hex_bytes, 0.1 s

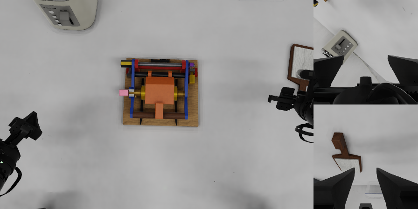R 382 667 188, 16 84 51, -98 5 21, 40. L -311 587 91, 0 64 77, -71 54 -46, 87. Camera 759, 0 97 24, 100 0 0

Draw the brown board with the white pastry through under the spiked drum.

82276A8017F67EF8168A9800800800800800800000
